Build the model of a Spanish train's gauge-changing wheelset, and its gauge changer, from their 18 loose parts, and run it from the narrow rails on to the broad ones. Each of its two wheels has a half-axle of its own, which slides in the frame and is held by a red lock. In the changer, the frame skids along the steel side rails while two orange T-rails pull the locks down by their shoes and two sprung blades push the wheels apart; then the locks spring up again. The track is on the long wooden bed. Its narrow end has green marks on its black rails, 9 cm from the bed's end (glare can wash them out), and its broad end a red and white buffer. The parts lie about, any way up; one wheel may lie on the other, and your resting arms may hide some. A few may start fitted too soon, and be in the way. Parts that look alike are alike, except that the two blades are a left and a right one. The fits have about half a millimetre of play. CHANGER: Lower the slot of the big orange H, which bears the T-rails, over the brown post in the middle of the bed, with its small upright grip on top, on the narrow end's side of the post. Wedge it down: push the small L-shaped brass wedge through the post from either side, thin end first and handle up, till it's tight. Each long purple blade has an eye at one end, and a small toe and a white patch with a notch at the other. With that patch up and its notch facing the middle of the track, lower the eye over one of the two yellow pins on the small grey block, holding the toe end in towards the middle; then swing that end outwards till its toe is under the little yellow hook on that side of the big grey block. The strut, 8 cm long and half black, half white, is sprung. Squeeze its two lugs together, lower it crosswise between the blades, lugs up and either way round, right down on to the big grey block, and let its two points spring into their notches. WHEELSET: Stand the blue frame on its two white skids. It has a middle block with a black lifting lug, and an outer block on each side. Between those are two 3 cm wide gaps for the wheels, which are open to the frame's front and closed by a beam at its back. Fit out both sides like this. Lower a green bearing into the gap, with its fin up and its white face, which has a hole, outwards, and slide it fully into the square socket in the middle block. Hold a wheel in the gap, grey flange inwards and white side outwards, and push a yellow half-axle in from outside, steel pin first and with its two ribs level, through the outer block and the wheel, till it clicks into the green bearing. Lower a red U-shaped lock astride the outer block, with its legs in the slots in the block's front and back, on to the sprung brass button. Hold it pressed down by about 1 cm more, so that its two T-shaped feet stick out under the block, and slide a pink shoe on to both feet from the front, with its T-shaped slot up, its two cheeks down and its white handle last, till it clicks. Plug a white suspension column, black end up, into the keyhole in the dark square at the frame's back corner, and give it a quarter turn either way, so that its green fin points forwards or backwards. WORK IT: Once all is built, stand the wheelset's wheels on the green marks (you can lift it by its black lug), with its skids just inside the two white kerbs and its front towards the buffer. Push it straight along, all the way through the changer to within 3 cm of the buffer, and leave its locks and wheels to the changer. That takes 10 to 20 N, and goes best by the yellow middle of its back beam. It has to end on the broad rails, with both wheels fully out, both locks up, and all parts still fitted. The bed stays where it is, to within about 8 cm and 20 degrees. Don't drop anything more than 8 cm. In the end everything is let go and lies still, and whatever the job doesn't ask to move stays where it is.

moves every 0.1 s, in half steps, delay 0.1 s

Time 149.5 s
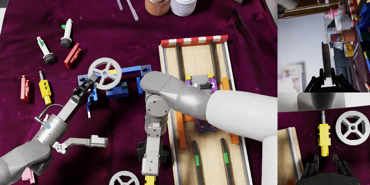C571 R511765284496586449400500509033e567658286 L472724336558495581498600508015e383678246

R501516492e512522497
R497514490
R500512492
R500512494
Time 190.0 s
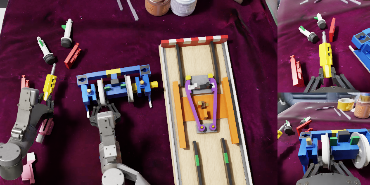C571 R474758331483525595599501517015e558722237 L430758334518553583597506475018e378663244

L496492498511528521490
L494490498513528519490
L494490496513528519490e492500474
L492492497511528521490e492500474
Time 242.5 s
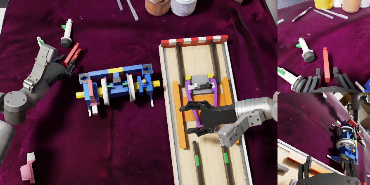C571 R534743311411546498466439572065e618679246 L445762366541550576588500453029e398705240

hold
L500500500500500500471
L500500500500500500471
L500500500500500500482
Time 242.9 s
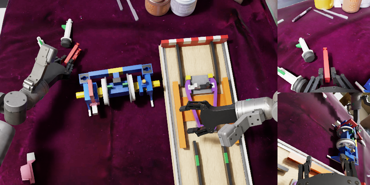C571 R534743311411546498466439572065e618679246 L445762366541550576588500453015e398705240

L498500500500500500491
L500500500500500500491
L500500500500500500491
L500476500500504502491
L500450500500506506491
L504440500503516516491
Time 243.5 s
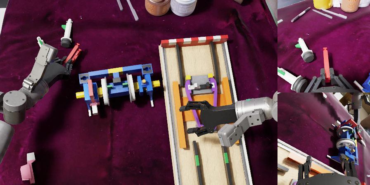C571 R534743311411546498466439572065e618679246 L445760365542551575587501451011e397704241

L510444499505524524491
L514450495506526528491
L520450495506526528491
L520452493506528528491
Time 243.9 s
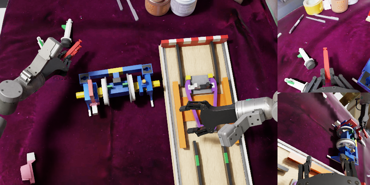C571 R534743311411546498466439572065e618679246 L447750364545556570577516438011e392698243

L520452493508528528491
L520454493508526528491
L522454493506526528491
L522452493506528528491
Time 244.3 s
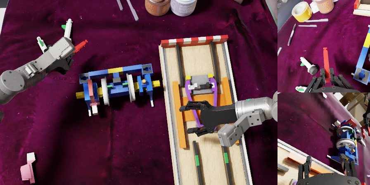C571 R534743311411546498466439572065e618679246 L451741362546563563558533425011e389691247

L522452493506528528491
L524454493506526528491
L525456490506526526491
L529458488506526526491
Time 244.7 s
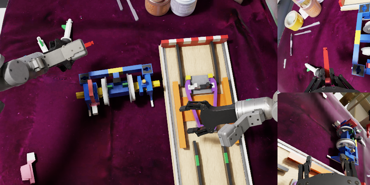C571 R534743311411546498466439572065e618679246 L456733360544570556534545417011e389685252

L529460488506526528491
L535464488506528528491
L539466486506528526491
L543472483506528526491
